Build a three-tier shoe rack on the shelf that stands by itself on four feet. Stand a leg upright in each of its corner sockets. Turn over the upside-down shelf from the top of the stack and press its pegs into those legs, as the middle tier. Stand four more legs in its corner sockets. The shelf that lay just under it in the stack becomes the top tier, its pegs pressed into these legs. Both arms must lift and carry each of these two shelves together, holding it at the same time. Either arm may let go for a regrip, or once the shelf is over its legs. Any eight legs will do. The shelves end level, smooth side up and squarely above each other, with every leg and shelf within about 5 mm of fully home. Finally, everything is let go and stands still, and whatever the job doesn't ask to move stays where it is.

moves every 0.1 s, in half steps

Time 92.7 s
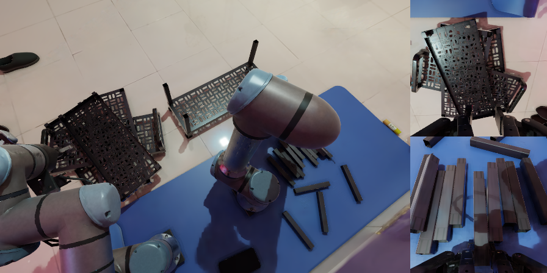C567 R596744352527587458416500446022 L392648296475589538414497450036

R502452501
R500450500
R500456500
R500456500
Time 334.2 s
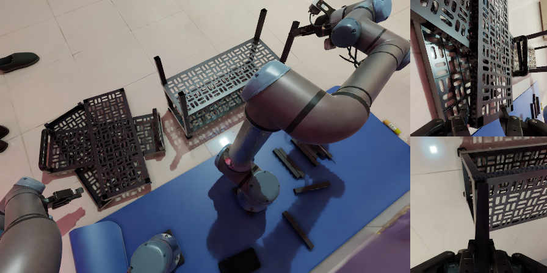C567 R591664437449571548416471454022 L371722280567559544556420522048

hold
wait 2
R500506500
R498512499501500498490
R498516499
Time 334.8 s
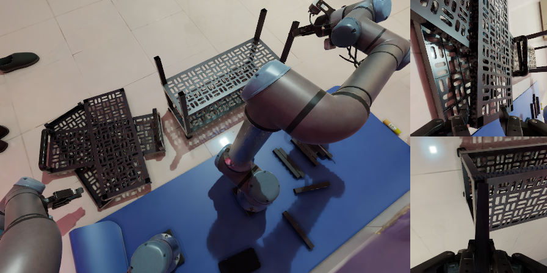C567 R591665437449571548416471454022 L371722280567559544556420522048

R498518499
R498514499
R498512499
R500508500
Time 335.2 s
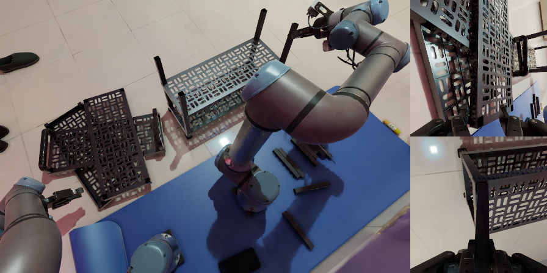C567 R591667437449571548416471454022 L371722280567559544556420522048

R500504500
R501502503
R501502506
R501500506503500499490
R502500504506500499490
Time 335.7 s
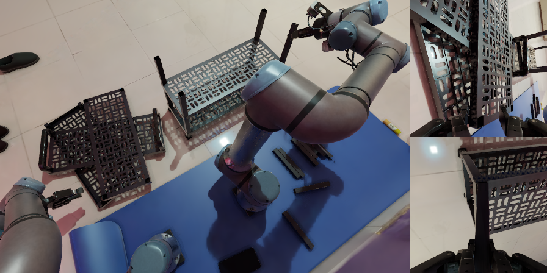C567 R591667438449571548416471454022 L371722280567559544556420522048

R501496498513500499490
R498496492518500497490
R498492485522500495490
R497492482526500493490
